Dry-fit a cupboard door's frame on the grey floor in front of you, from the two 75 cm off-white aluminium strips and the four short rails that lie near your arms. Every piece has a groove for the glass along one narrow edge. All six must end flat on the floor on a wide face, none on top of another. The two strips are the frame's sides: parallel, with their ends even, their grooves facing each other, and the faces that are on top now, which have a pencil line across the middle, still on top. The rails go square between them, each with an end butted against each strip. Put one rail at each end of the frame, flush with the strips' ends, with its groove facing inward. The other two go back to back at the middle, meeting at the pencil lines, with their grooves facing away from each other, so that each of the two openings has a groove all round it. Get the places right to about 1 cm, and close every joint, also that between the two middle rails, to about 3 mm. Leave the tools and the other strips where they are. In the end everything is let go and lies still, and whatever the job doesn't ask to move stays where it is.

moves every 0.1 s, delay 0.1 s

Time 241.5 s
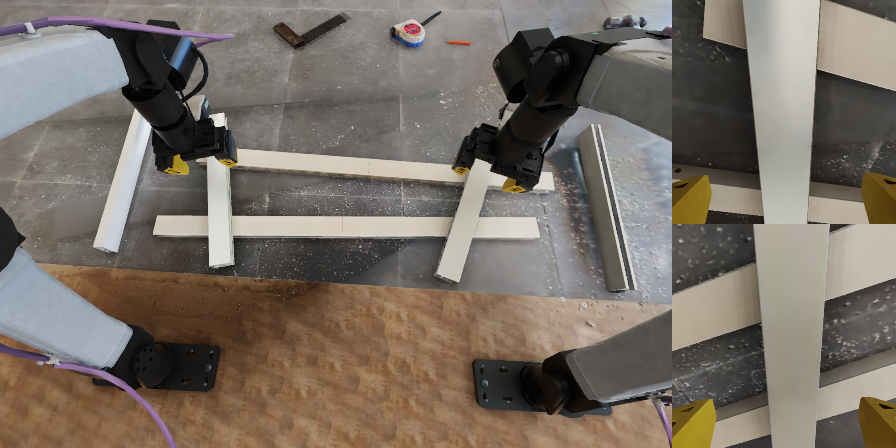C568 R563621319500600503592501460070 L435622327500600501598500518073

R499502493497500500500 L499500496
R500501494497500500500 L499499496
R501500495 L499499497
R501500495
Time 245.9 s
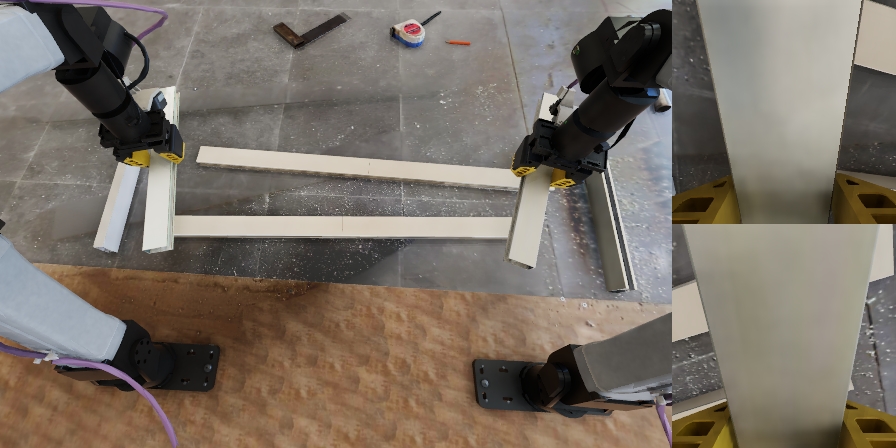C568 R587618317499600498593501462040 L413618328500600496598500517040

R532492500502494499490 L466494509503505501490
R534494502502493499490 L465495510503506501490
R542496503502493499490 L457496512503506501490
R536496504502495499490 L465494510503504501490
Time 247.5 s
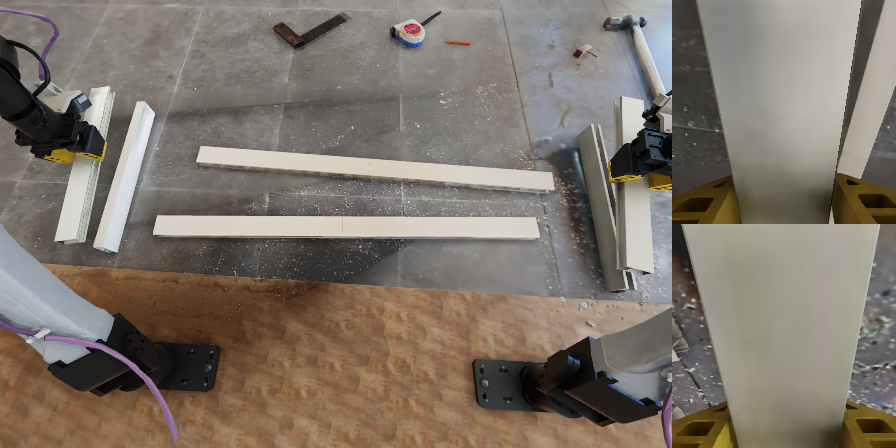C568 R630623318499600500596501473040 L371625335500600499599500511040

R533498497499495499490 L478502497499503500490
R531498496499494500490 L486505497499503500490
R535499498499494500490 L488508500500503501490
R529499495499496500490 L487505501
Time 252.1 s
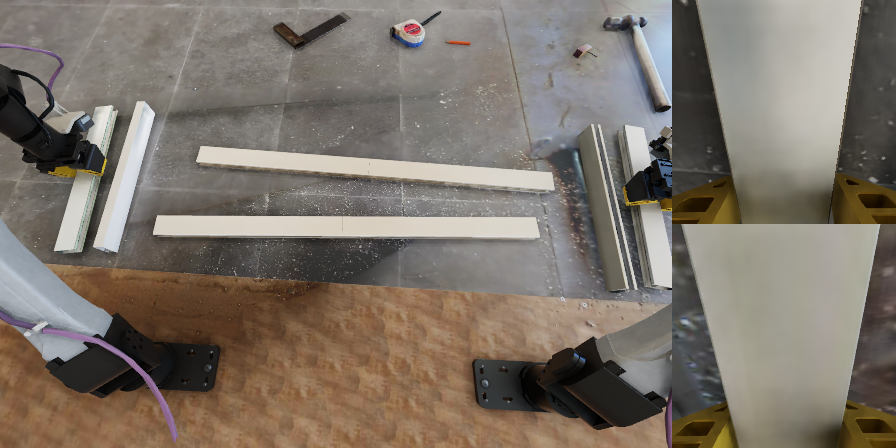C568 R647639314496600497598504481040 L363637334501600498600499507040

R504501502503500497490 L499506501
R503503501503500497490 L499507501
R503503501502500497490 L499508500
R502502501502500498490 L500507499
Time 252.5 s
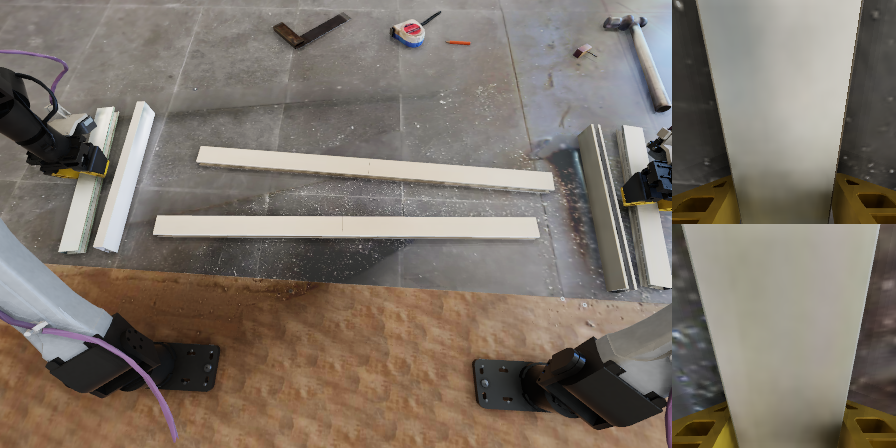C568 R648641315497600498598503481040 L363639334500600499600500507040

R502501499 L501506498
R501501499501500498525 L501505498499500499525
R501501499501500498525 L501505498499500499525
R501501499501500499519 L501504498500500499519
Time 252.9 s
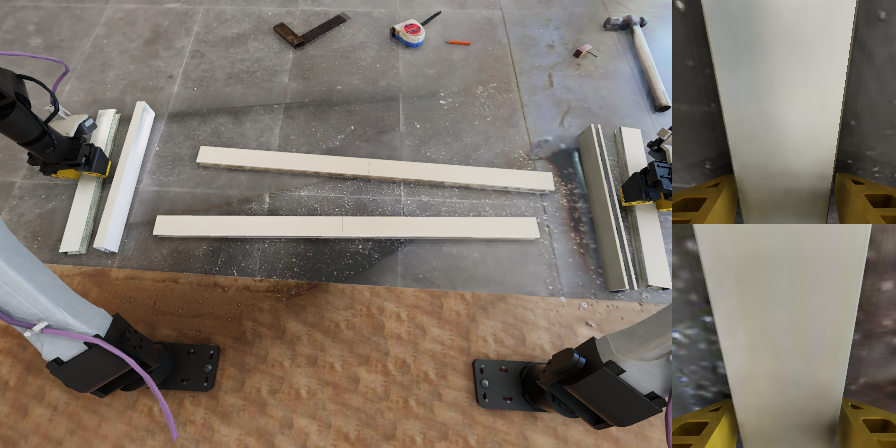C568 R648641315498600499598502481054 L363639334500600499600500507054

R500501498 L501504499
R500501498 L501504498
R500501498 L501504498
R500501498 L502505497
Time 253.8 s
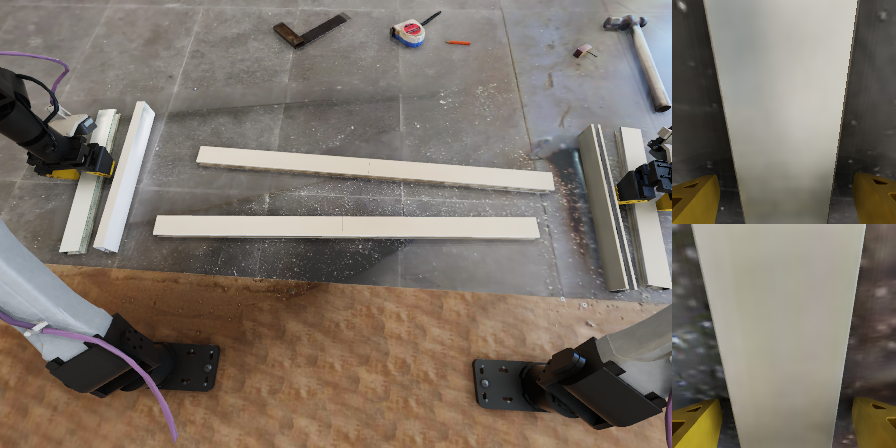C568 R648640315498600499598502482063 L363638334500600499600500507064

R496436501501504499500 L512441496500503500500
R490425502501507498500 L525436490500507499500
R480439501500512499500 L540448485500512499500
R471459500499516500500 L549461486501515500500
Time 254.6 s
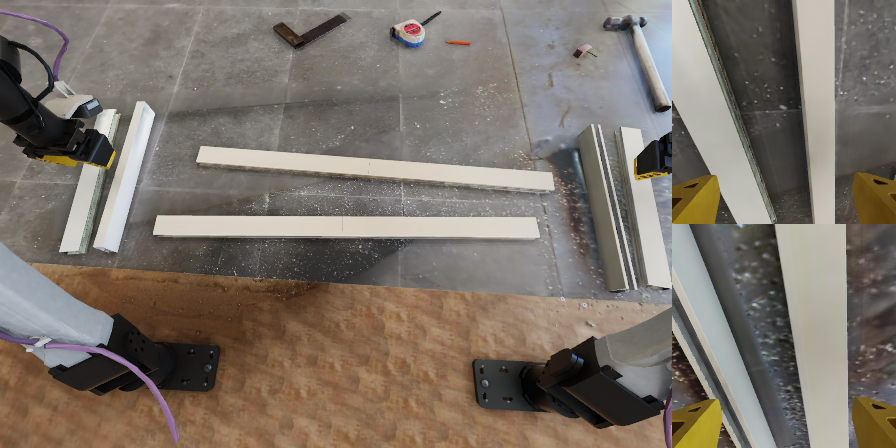C568 R641623317499600500594501465063 L380622329501600497599499487064

R469488503500519500500 L544490494505515500500
R475486505501515499500 L537487498506513500500
R476486507502516498500 L537488499507514500500
R477487507502518498500 L538490497507514500500
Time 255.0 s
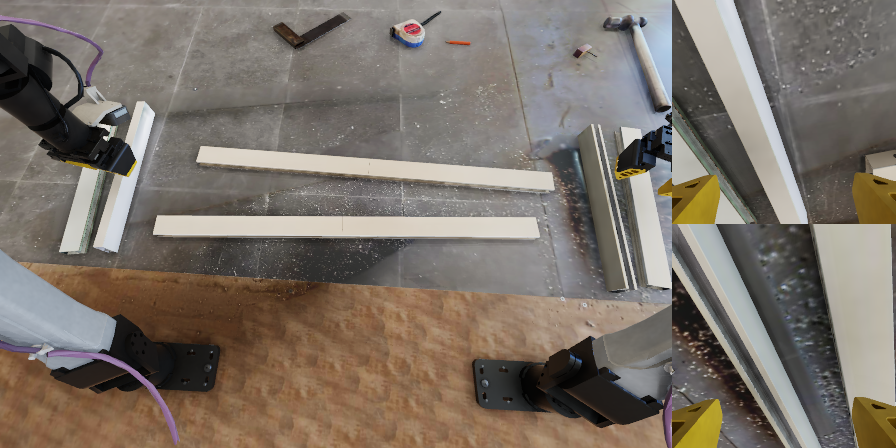C568 R634623317497600498589502454063 L390622327500600497597499475064

R473488508502519498500 L545492493505515499500
R478488509502515498500 L538491497505513499500
R478488509503516498500 L538491498506513498500
R478488508503518498500 L539492495505513498500
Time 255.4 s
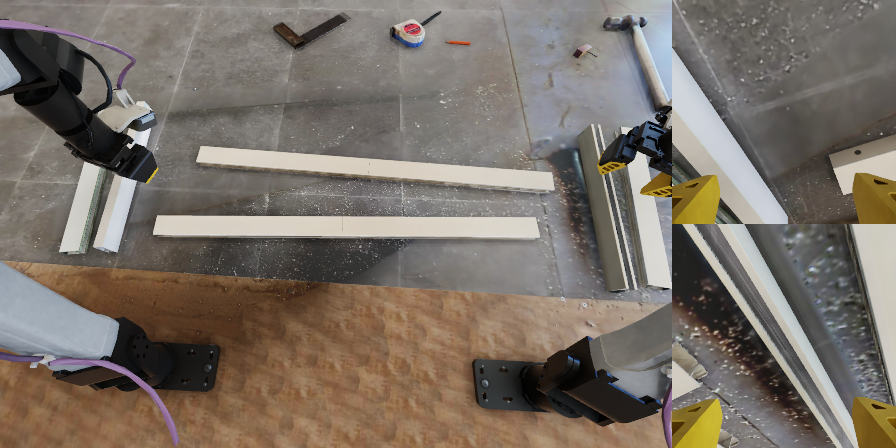C568 R626623319497600498581501442063 L402621325500600499592500460064

R474489508503519498500 L546493491505515497500
R479488509503515498500 L539491495505513497500
R478488510503516498500 L540492495505513497500
R477489509503518498500 L542493494505513496500
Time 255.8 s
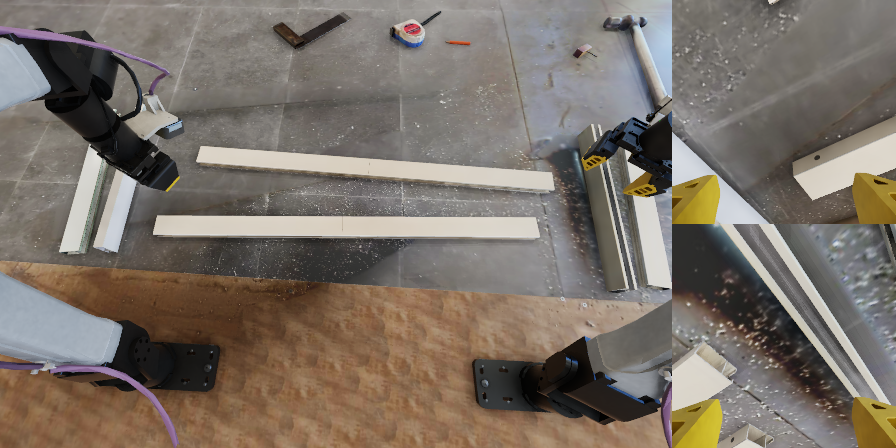C568 R620623320497600497573500432063 L412621322500600500586500449064

R472489508503519498500 L547494490504515496500
R477488507503515498500 L540493492504512496500
R478488508503516498500 L540492493504512496500
R478489509503518498500 L542493492504512495500
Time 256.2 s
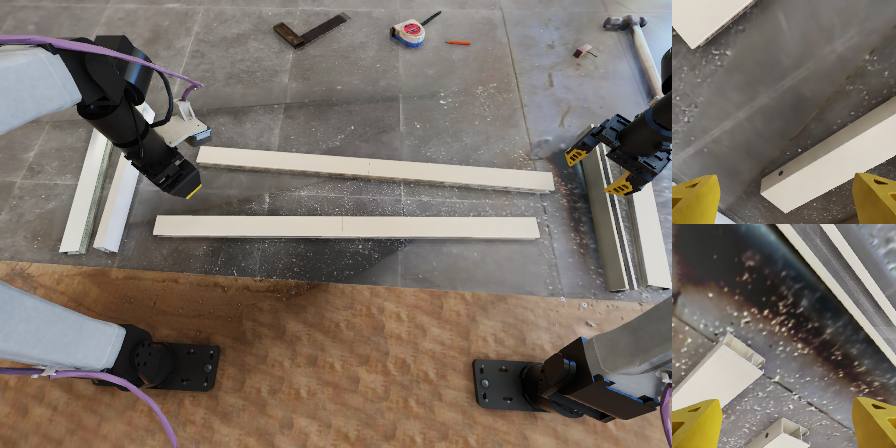C568 R612623322498600498562499422063 L424621320500600501577501436064

R474490508503519498500 L547494490504514495500
R478489507503516498500 L540494491504512495500
R478488507503516498505 L539494491503511495500
R478488507503518498505 L541494490503512495500
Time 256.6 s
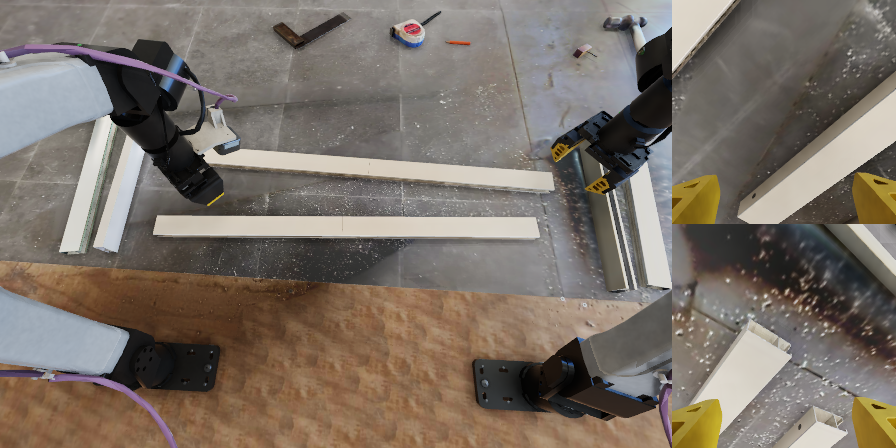C568 R606623323498600498551499414065 L436622318501600502567501426064

R473490507503519499500 L547494489503514495500
R478490506502516499500 L540494489503511495500
R478490506503516499500 L539494489502511495500
R477489507503518499500 L540494489502511495500
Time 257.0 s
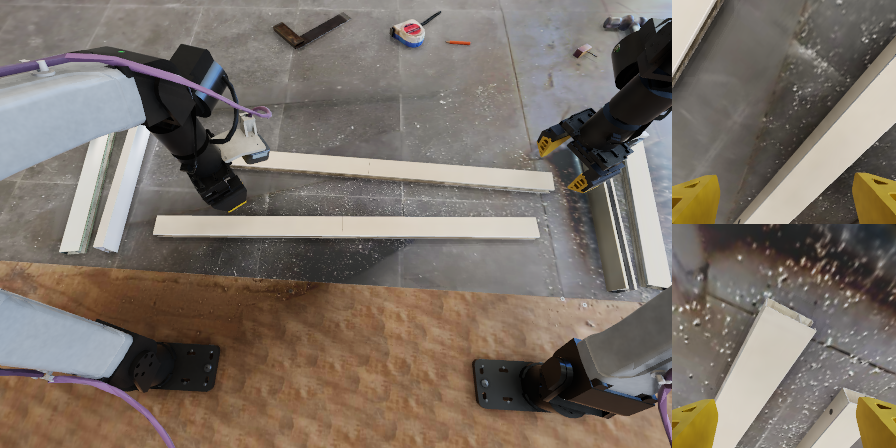C568 R599623325498600498539498408068 L448622315502600503555501417064

R472490507503519499500 L546494488502513494500
R476489506502516499500 L540494490502510494500
R477489506502516499500 L540494492501510494500
R477489506502518499500 L543495493501511494500
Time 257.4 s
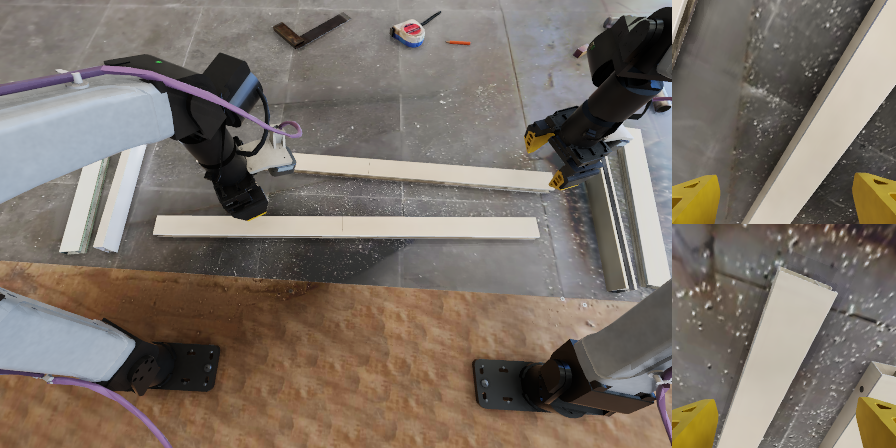C568 R592624326499600498526498403068 L458622311504600503543501410064

R473490507502519499500 L550495493501513494500
R477490506502516499500 L543496494500511495500
R478491507502516499500 L542497494500511495500
R478492507502517499500 L544496494500512495500
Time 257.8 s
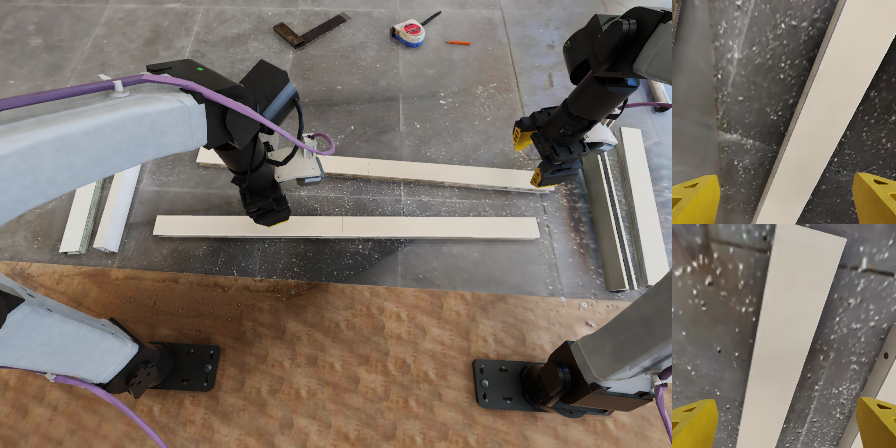C568 R586624327499600498514498401068 L469622309506600503532501405064

R475493509502518499500 L550497492500514495500
R479493508502515499500 L542496491499512495500
R483500509502513499500 L541498490499512495505
R486506509503512499500 L541498490499513495505
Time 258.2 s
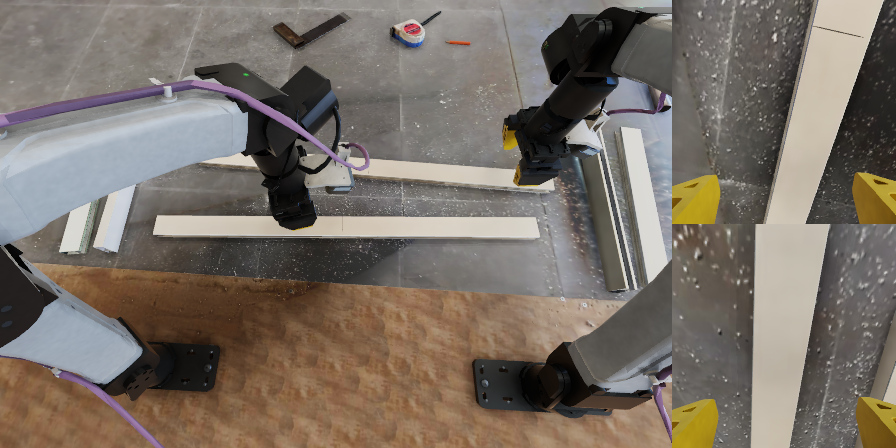C568 R580624328499600498501498400068 L481622308507600503519502402065

R487511509502511500500 L544499489498514495500
R488513505501508500500 L539499488498512495500
R491515502499506500500 L531503490498510496500
R493516500498504500500 L524507491498508496500
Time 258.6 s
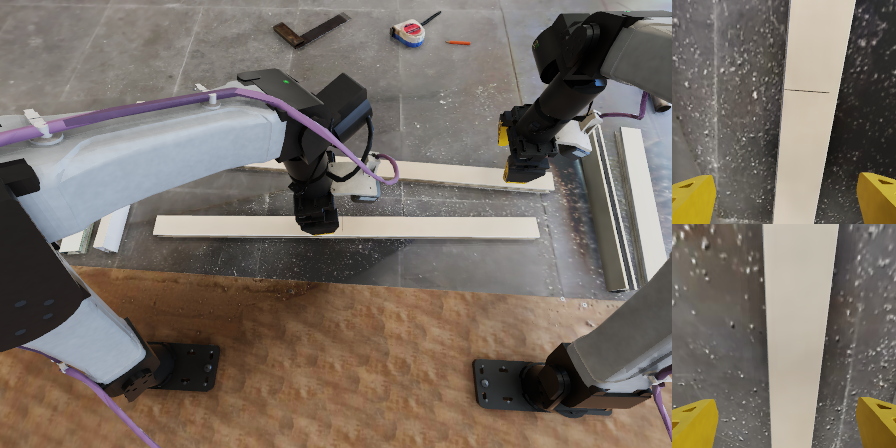C568 R577625330499600502493502400068 L491623306509600503507502400068

R494515500498503500500 L522509493498507496500
R494515499497502500500 L522508494498506496500
R494513498497502500500 L522506495499505495500
R494511498497501500500 L519505496499504495500
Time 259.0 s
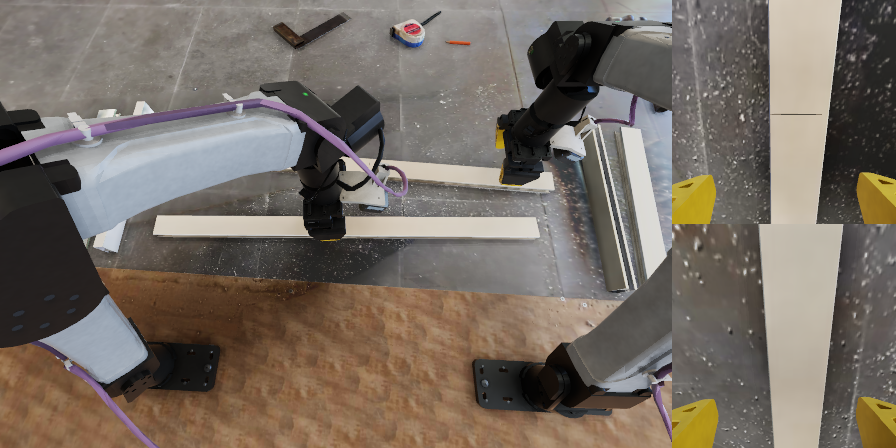C568 R577628331499600503491502400068 L495627305508600501502500400068

R494509497497501500500 L516504497499503495500
R494507498 L513505497499502495500
R494507497497501500500 L511507496498502496500
R494507497497501500500 L510508494498502497500
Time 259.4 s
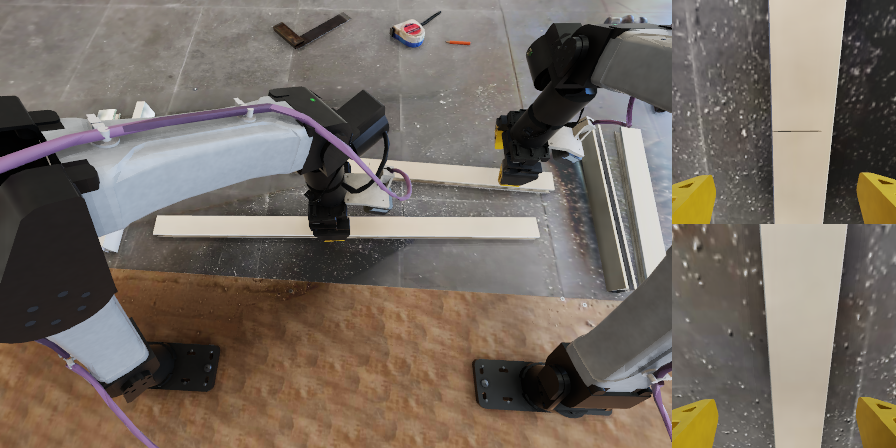C568 R577628331499600503491503400068 L497628306510599502501502400068

R494507497497501500500 L508508493497502497500
R494507497497501500500 L507506492497501498500
R494507497497501500500 L506505491497501498500
R495506497497501500500 L506505491497501498500
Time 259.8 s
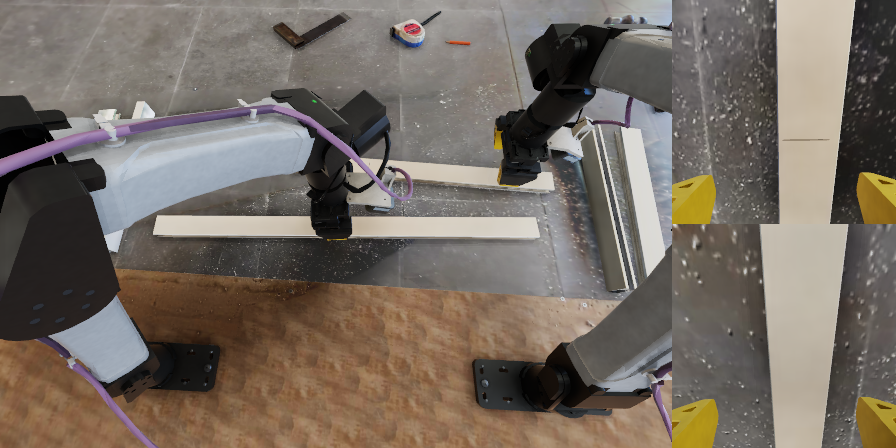C568 R577629331499600502491502400068 L497629306511599503500503400068

R497504497 L506505491497501498500
R499501498 L505505490497501498500
L505505490496501498500
L505505490496501499500
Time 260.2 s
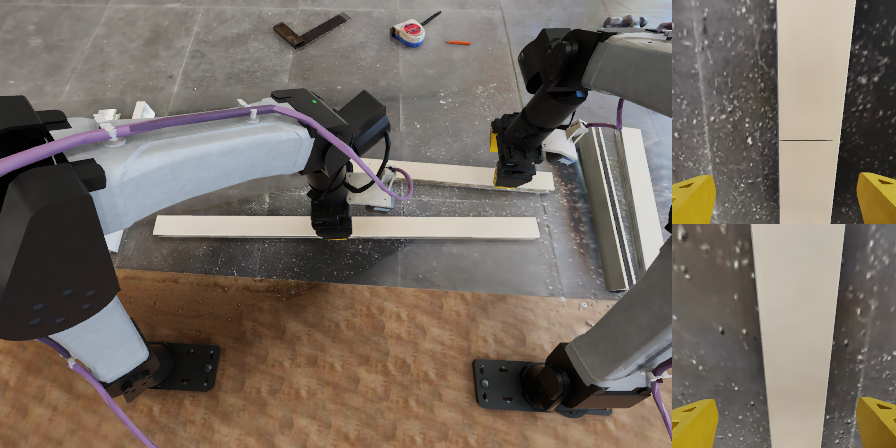C568 R576630331499600501490501400068 L497629306511599503500503400068

L505504490496501498500
L505504491497501498500
L505504491497501498500
L505504491497501498500
L505504490497501498500
L505504490496501498500
L504503491497501499500
L504502493497501499500
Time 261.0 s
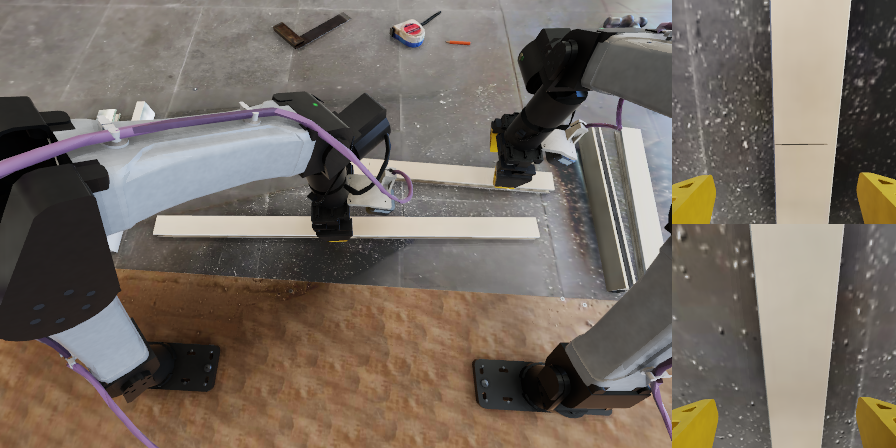C568 R576630331499600501490501400068 L498629305511599502500502400068

L504502494
L504502494
L504502494
L504501494
L504501494
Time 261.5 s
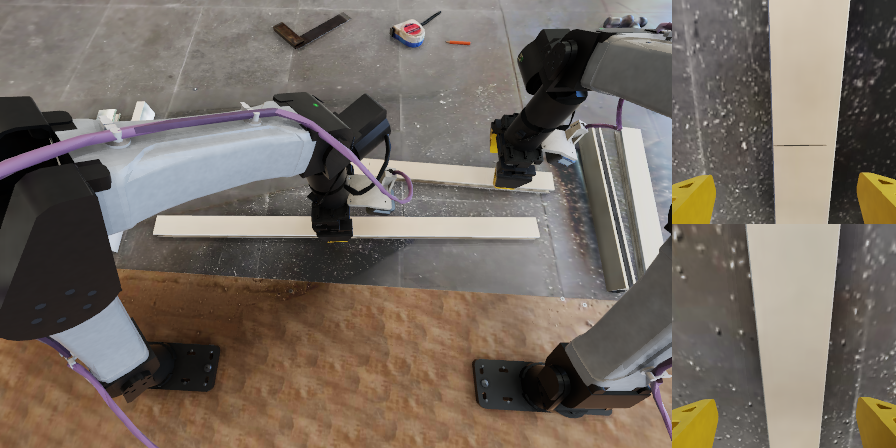C568 R576630330499600500490500400068 L498630305511599502500502400068

L503501495
L503500495
L503500496
L503500496
R500509500 L502500496
R500519499 L502500496
R500527498 L502500496
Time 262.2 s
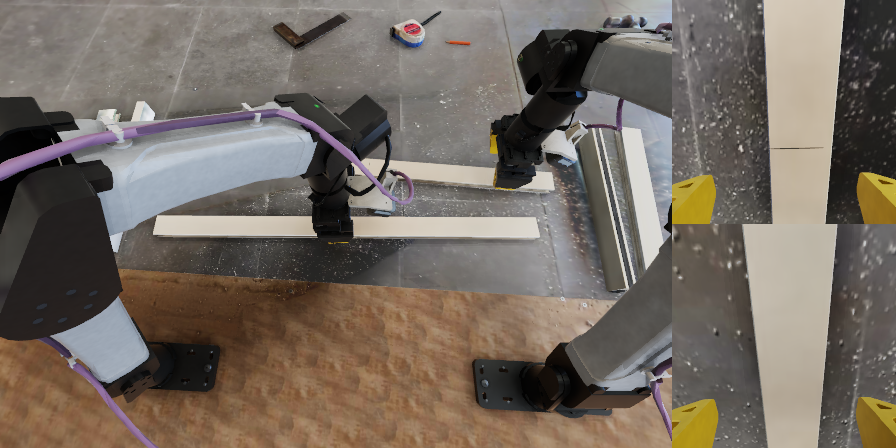C568 R576631330499600499490499400068 L498630305512599501500501400068

R500532499 L502500496
R500528503 L502500496
R500523507504500500500 L502500496
R500515508505500500460 L502500497
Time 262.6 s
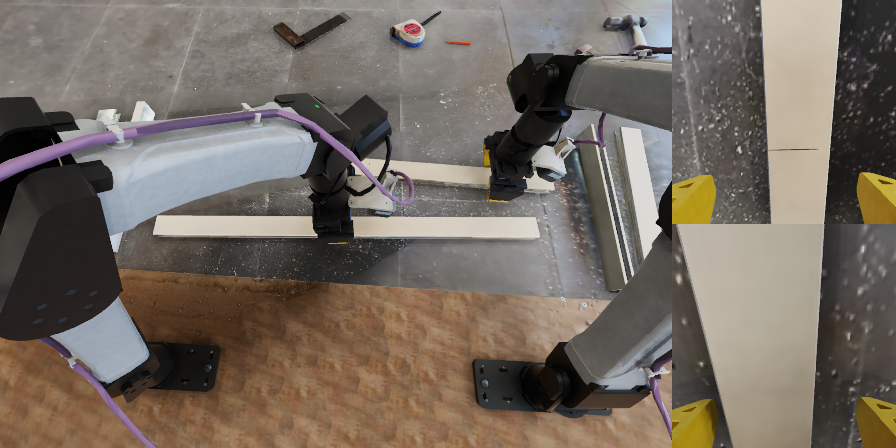C568 R576639327499600496490496401068 L499630304512599500499500400068

R500509507505500500460
R500505505504500500472
R500505504503500500481
R500505504503500500481
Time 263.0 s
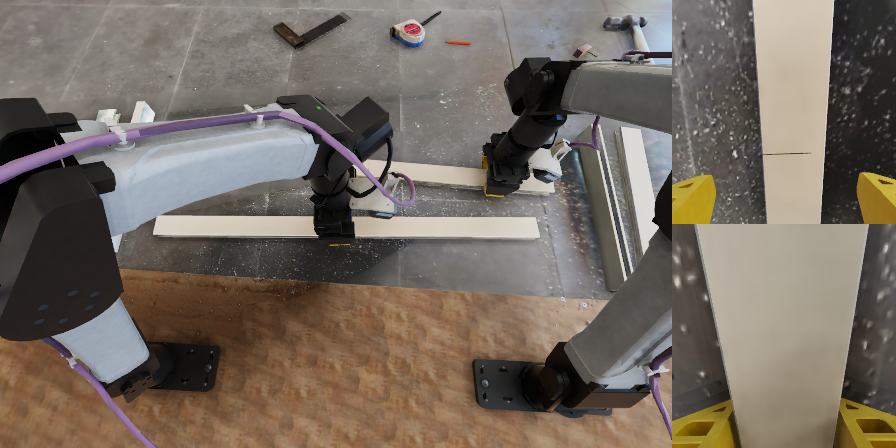C568 R576640328499600497490497401040 L499630304513599500499500400068

R500505504503500500481
R500505504503500500490
R500505504503500500490
R500504510503497500490
R500503513502494500490
R500502519502491500490
R500501526503488500490
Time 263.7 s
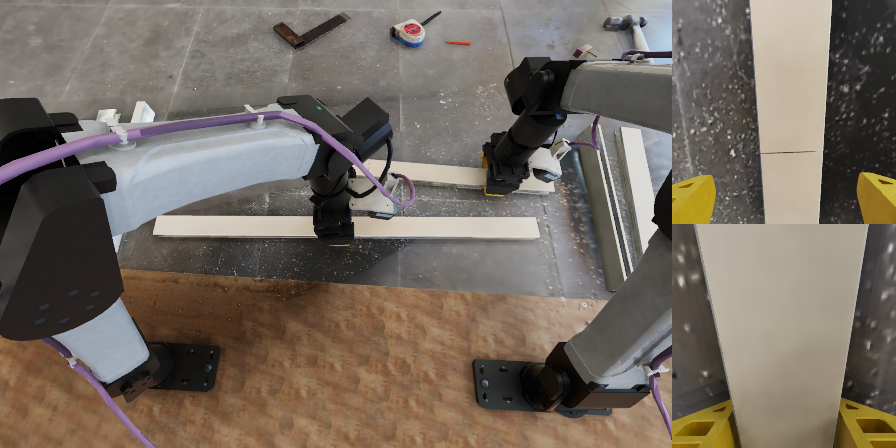C568 R576640330499600498491498400040 L499630303512599499499499400068

R500501526502486500490
R500500523501484500490
R500499521500483500490 L500509499
R500498518499482500490 L500517498
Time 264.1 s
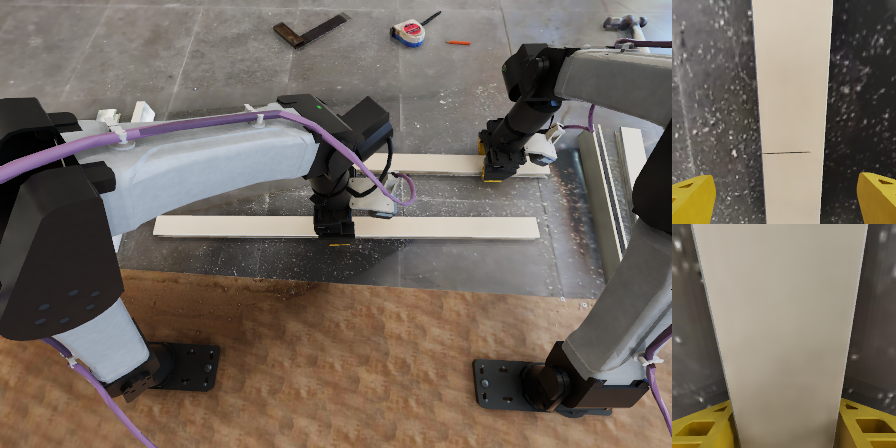C568 R576640339499600502500502400040 L499630304512599499499499400068

R501498514498483500490 L500525497
R501498510498484499490 L499531495
R501498504497488499527 L499530496
R501498500497491499527 L501526498
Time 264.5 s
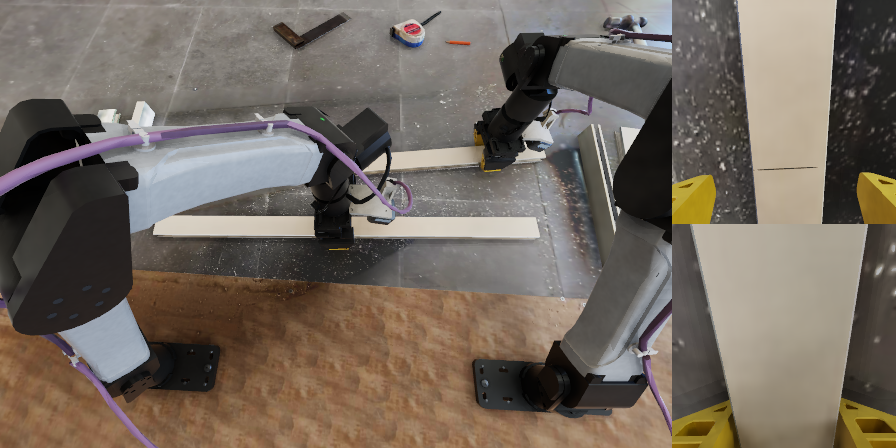C568 R575641343499600502511502401045 L498637302511599498498498400068

R501497499498493499520 L502522500502499498500
R501497496497495499500 L502520500502499498500
R502486497497496499500 L501515500
R502474497498497499500 L500511500
